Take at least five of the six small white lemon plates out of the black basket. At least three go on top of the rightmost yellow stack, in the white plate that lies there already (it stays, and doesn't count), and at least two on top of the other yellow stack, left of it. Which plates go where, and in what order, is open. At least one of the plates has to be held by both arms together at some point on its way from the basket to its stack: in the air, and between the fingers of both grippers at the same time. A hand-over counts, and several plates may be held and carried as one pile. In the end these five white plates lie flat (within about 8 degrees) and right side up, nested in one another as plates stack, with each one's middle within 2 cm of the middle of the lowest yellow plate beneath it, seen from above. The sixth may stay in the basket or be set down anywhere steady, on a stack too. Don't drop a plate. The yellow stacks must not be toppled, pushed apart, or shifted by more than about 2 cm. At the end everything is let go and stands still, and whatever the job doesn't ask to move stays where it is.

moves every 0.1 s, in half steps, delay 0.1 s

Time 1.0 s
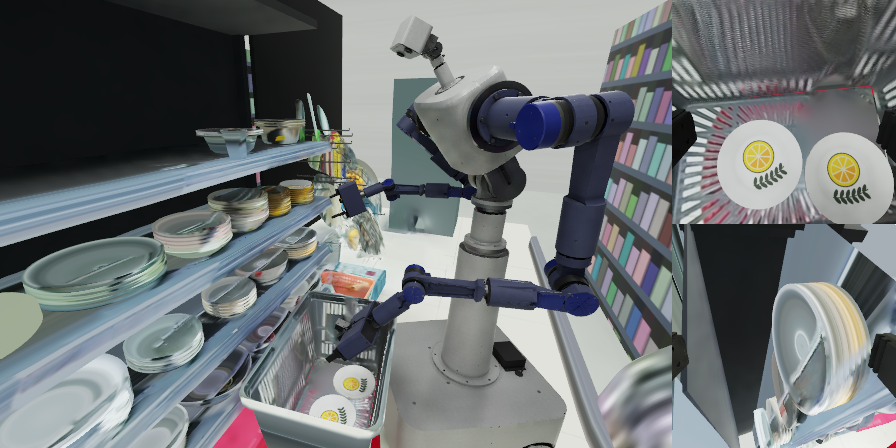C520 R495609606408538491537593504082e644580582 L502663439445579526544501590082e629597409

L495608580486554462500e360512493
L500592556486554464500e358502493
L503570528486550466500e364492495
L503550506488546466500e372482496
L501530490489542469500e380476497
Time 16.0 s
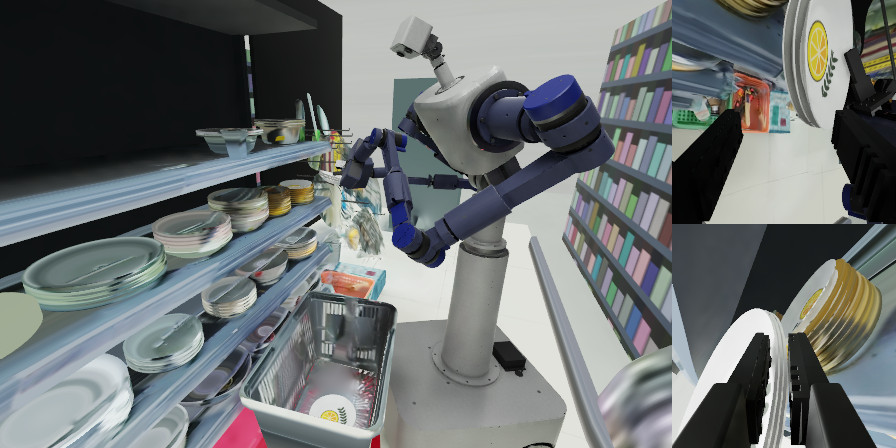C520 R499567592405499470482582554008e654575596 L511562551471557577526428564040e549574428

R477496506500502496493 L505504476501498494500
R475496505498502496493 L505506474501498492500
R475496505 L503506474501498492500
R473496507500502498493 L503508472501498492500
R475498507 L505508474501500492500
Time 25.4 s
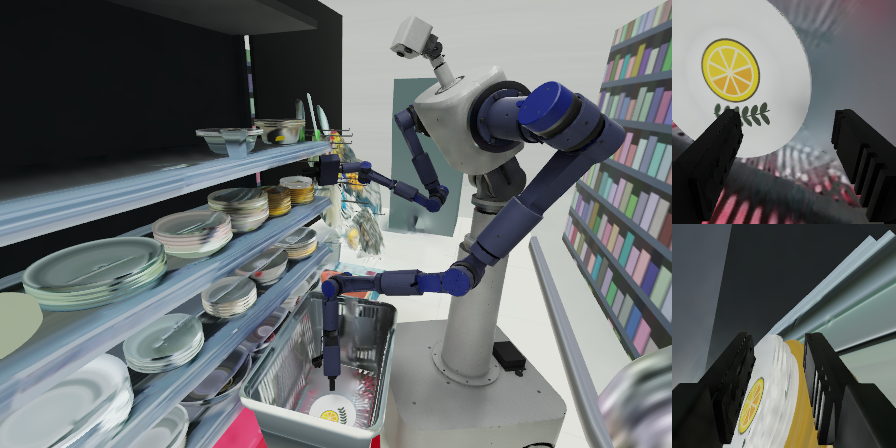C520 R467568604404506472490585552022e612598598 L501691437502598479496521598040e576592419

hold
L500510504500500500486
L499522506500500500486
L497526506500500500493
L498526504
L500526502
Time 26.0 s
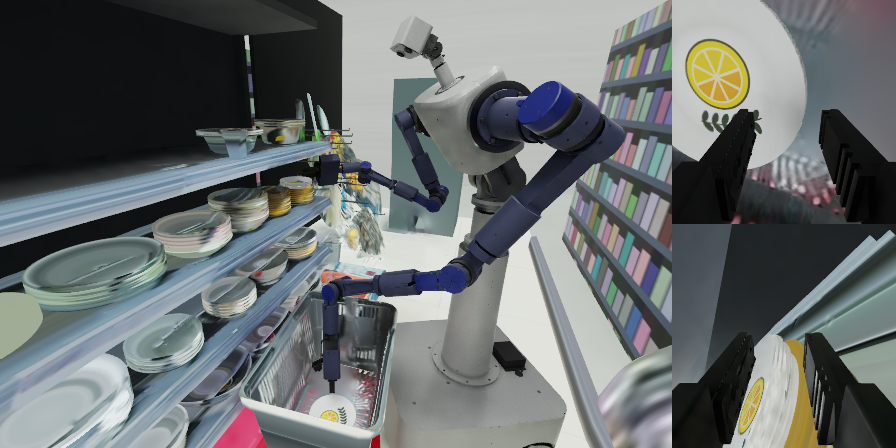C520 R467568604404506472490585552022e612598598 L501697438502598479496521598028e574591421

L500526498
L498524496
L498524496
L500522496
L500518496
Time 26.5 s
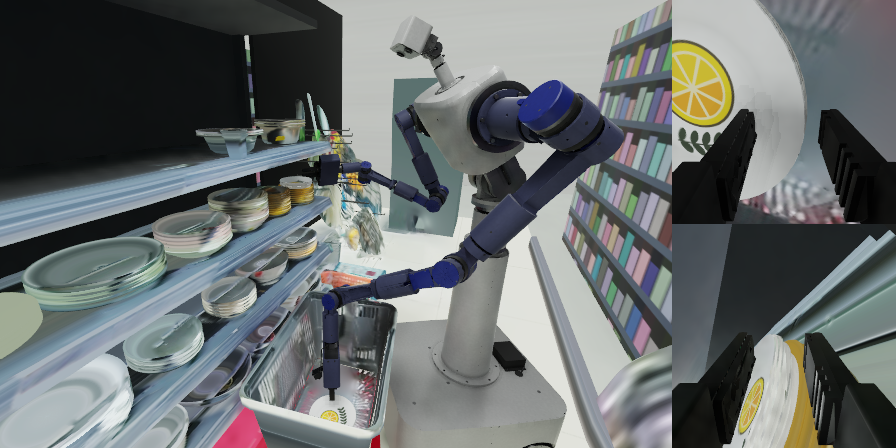C520 R467568604404506472490585552022e612598598 L501704437502598479496521598028e571590424

L500514498
L498512498
L498508498
L500504500
L500502500500500502472
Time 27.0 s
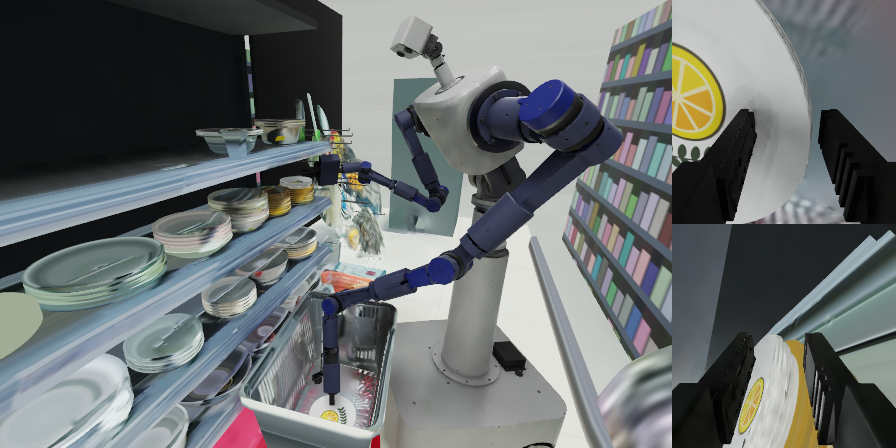C520 R467568604404506472490585552022e612598598 L501706436502598479496521598028e570589425

L500502500500500502472
L502502500500502500485
L500500500500502500486
L500500500500500500486
L502496500
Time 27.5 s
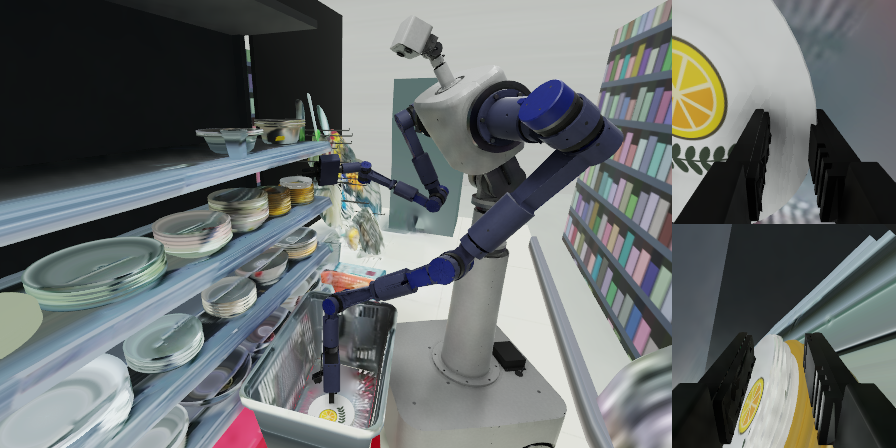C520 R467568604404506472490585552022e612598598 L500706437501598479495521598015e570589425

L500492500
L500488500
L500484500
L500478500
L500474500
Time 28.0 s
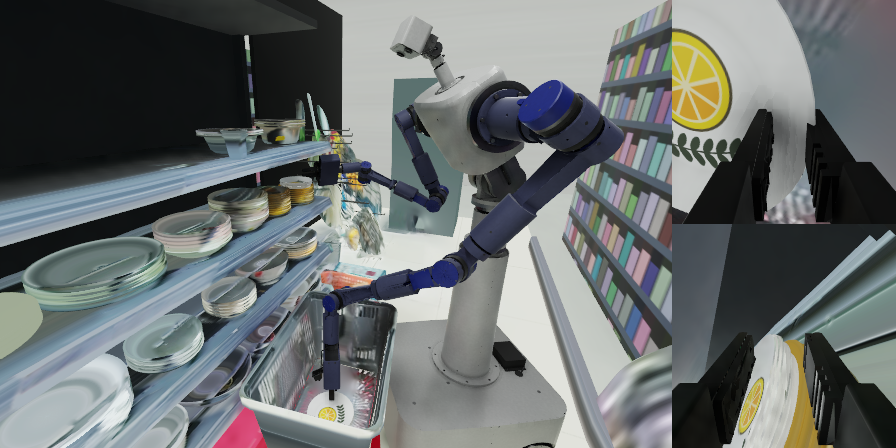C520 R467568604404506472490585552022e612598598 L500702437501598479496521598012e572590423

L500474498
L500476498
L500476498
L500474498
L500474498
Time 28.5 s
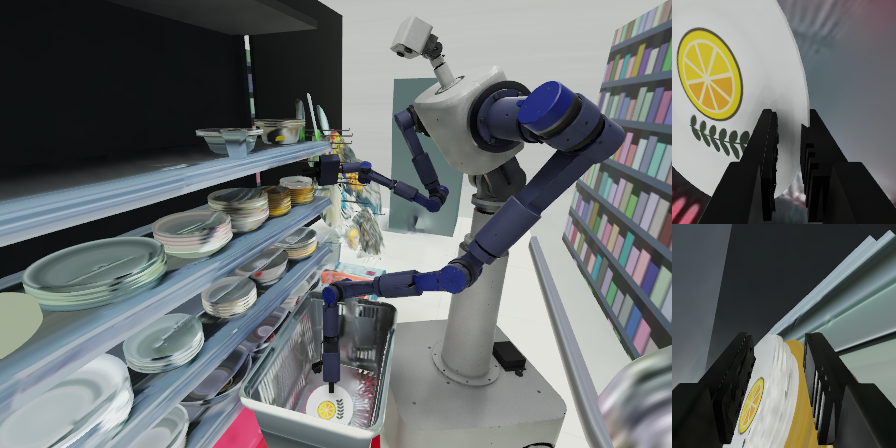C520 R467568604404506472490585552022e612598598 L500695437501598479496521598008e575592420

L500474500
L500474500
L500474500
L500474498
L500474498
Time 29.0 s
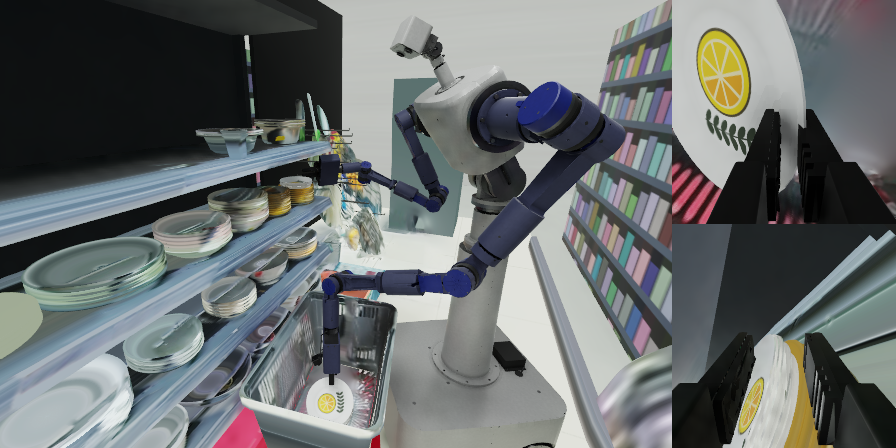C520 R467568604404506472490585552022e612598598 L501688437501598480496520598006e577593418

L500486498
hold
hold
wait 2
L501502490496506500495
L502506480492512499495
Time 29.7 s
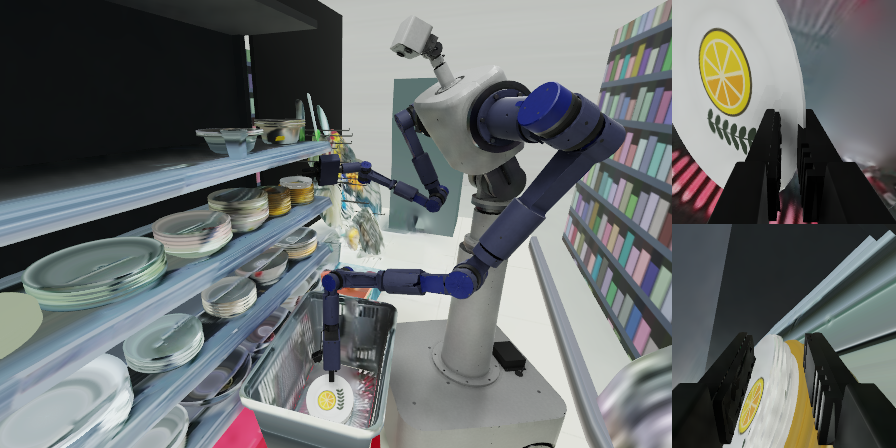C520 R467568604404506472490585552022e612598598 L501687436501598479497521598006e578593417

L503508476492514501495
L503508474492514501495
L503510476492514501495
L500510478492514501495
L502512478492514501495
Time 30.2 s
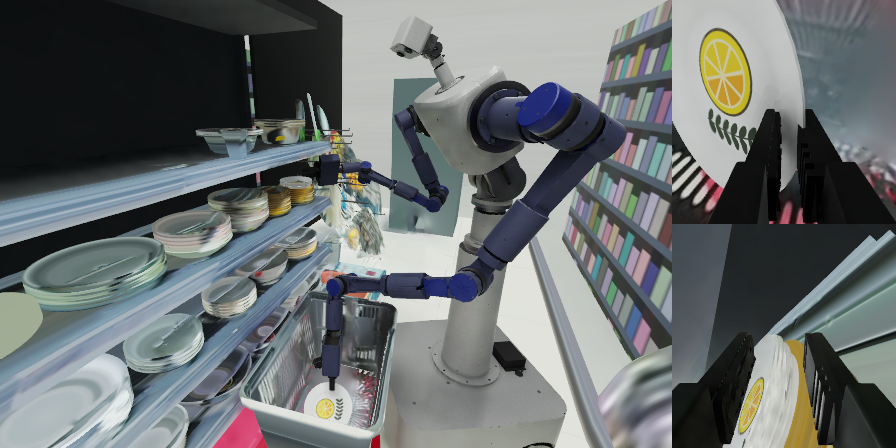C520 R467568604404506472490585552022e612598598 L501689430496596471511529595006e579594415

L502514478490514501495
L502516480490512501495
L502516484492512501495
L501510490496508500495
L501512494496508500495
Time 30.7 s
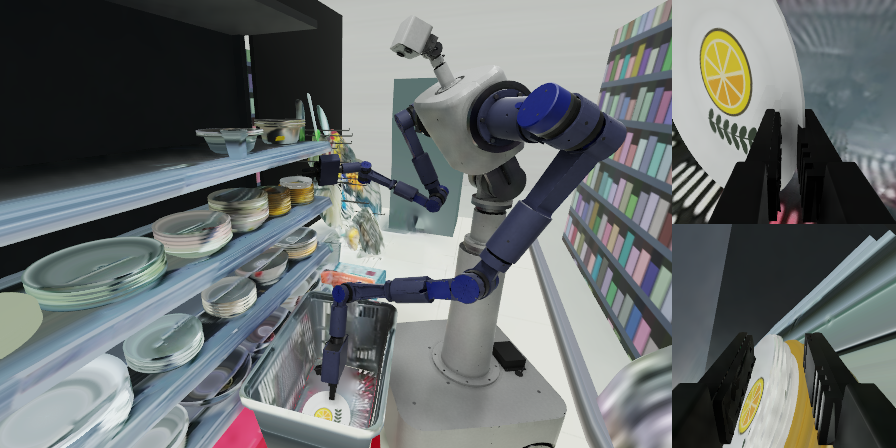C520 R467568604404506472490585552022e612598598 L502693426493594465520535591006e580594414

L500516496494510501495
L500514496494508501495
L500512498
L498512500
L500512500
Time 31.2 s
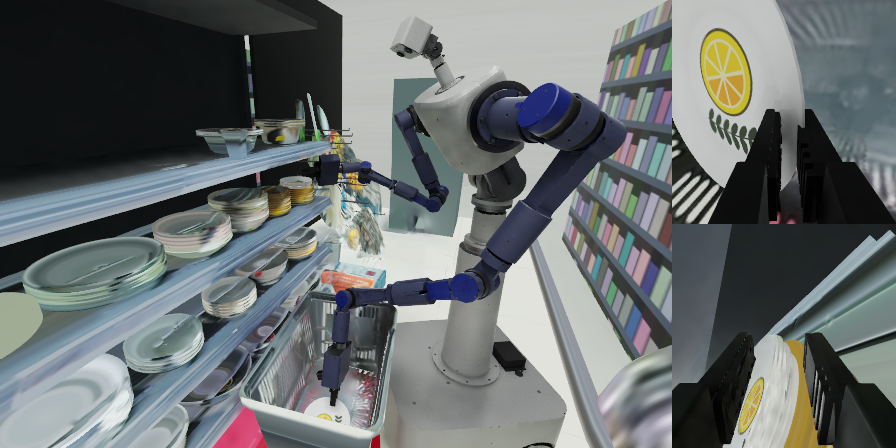C520 R467568604404506472490585552022e612598598 L502696424490592462525539589006e580594414

L500512502
L500508502
L500508500
L500508500
L500508500
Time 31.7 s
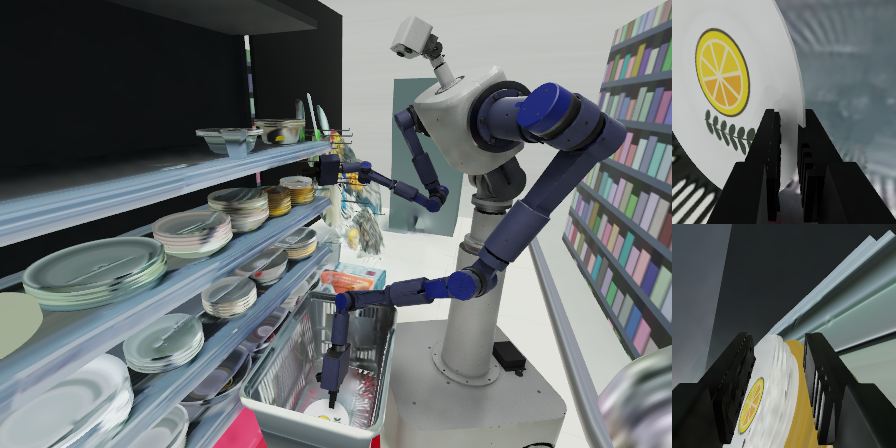C520 R467568604404506472490585552022e612598598 L501698425490592462524539589006e579594416

L502508502
L502508502
L500508500
L500508500
L500506502
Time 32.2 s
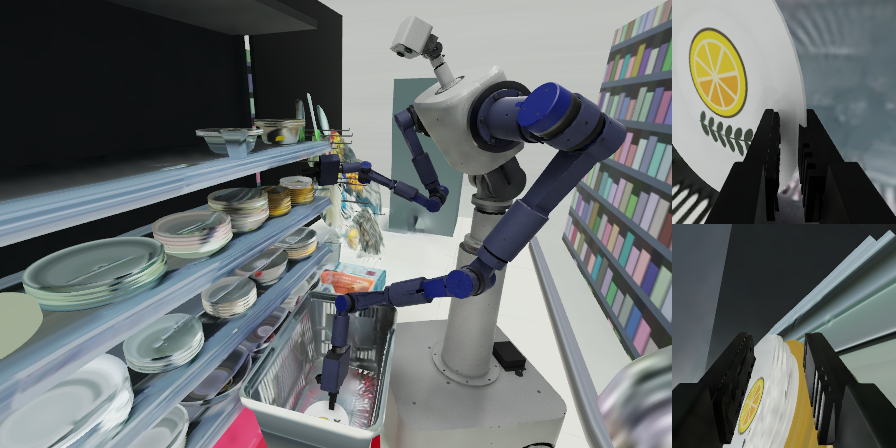C520 R467568604404506472490585552022e612598598 L501700425489592462525540588007e578593417

L502508502
L502508500
L500506500500500500514
L500506500500500500506
L500506502500500500514
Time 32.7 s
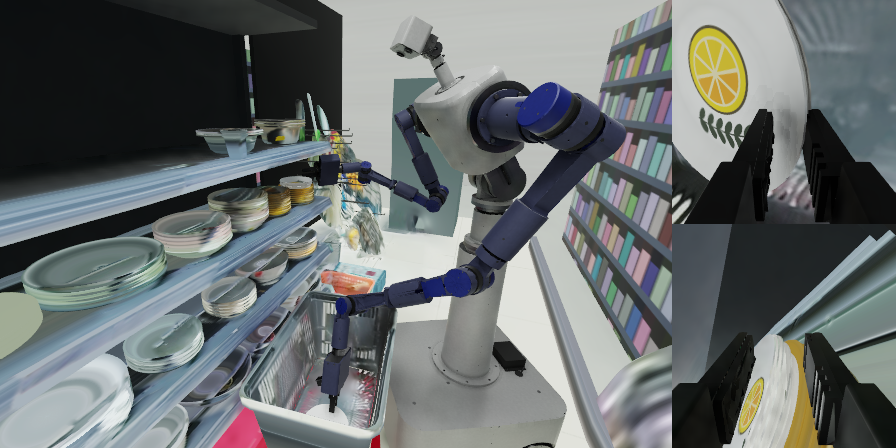C520 R467568604404506472490585552022e612598598 L502702424490592462525539589016e578593417

L500504500500500500510
L500502500500500500506
hold
hold
hold
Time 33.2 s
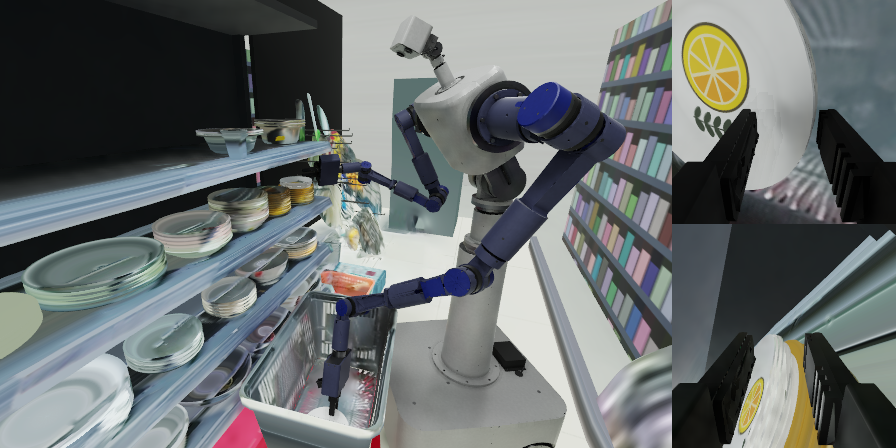C520 R467568604404506472490585552022e612598598 L502703424490592462525539588026e577593418

L495504508
L491510513
L489510509
L492510501
L496510498
L498508498
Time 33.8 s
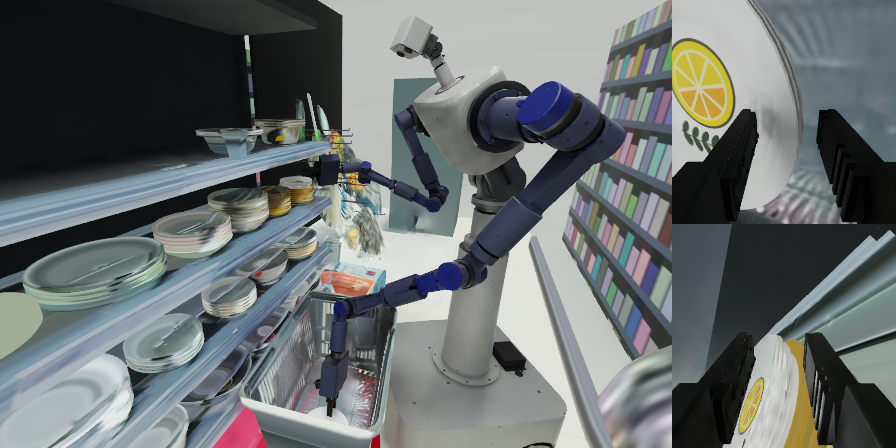C520 R467568604404506472490585552022e612598598 L500706425490592462525539588026e574591421

L498506498
L498504498
L498502500502500500474
L500500500502500500474
L502500500500500500486
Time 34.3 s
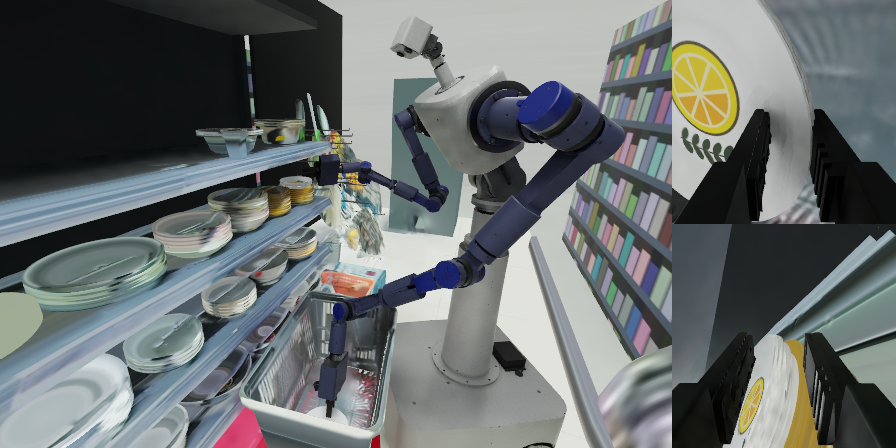C520 R467568604404506472490585552022e612598598 L499706425490592462525539589013e573591422

L502502500500500500488
L500502500500500500488
L500500500500500500488
L500496500
L500492500
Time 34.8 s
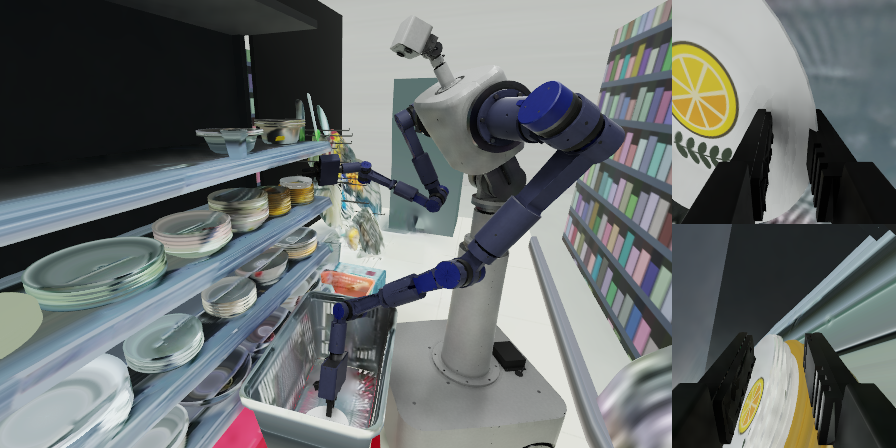C520 R467568604404506472490585552022e612598598 L499706425490592462525539589013e574591421

L500486500
L500484500
L500480498
L502478500
L502478500
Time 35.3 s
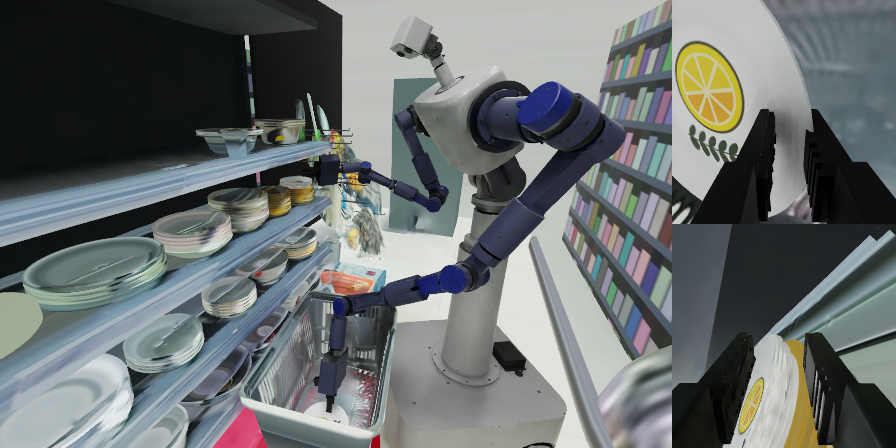C520 R467568604404506472490585552022e612598598 L499701425490592462525539589010e576592418

L500478500
L500478498
L500476498
L500476498
L500476500
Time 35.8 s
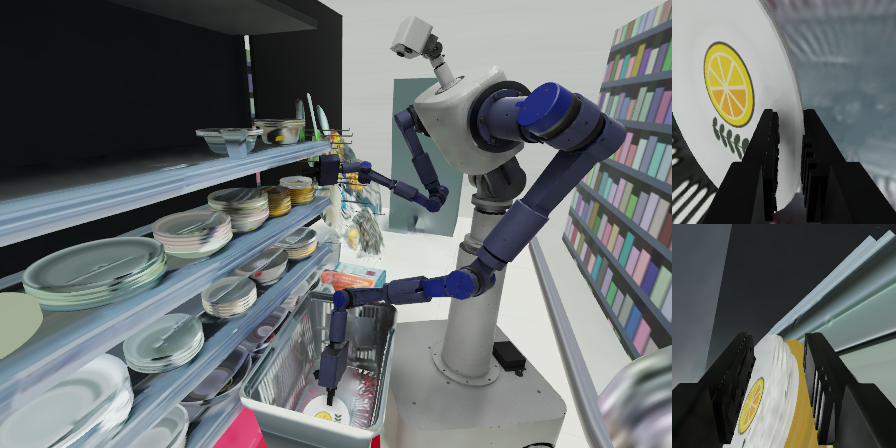C520 R467568604404506472490585552022e612598598 L500694426490592463525539589007e579594415

L500476500
L500478500
L498488498
hold
hold
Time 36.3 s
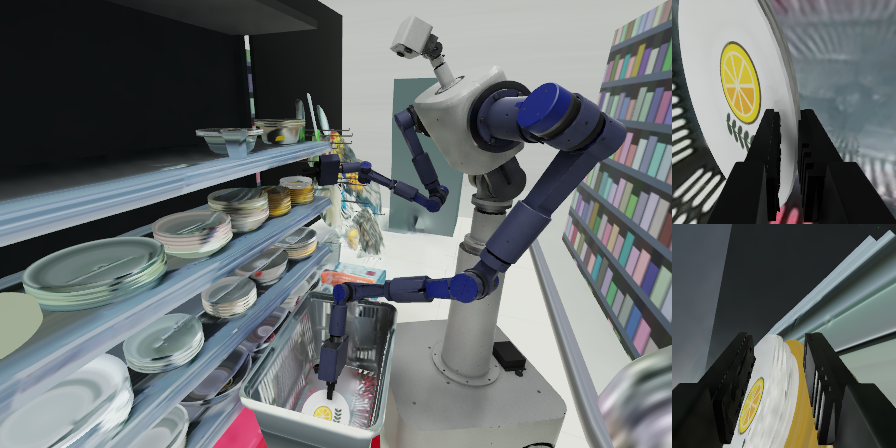C520 R467568604404506472490585552022e612598598 L500691426490592463525539589006e580594413

hold
L500496502500504500495e504502496
L497484506498508504495e515504494
L497470510495516508495e527508489
L500454516495522511495e540512482
L504438523492526515495e549514477
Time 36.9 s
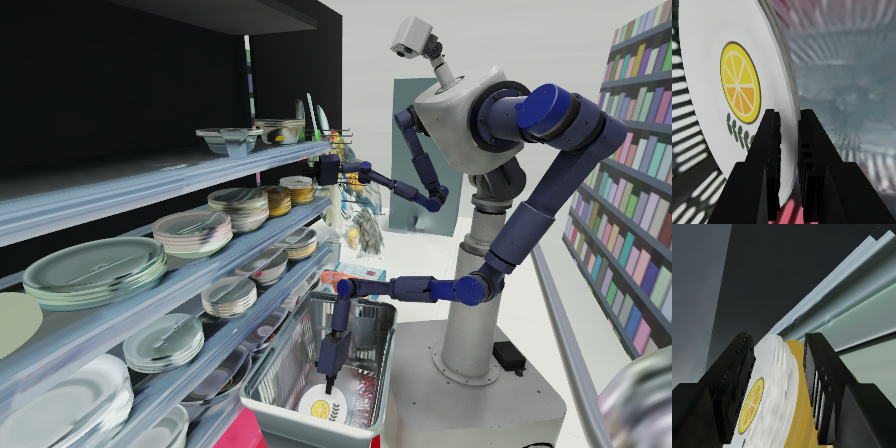C520 R467568604404506472490585552022e612598598 L499685428481591462532542585006e585596411

L509424525490530517495e557514476
L515410528490532517495e563512473
L525400529490530519495e568510471
L535390530492526521495e572508470
L542384525494524521495e572504470
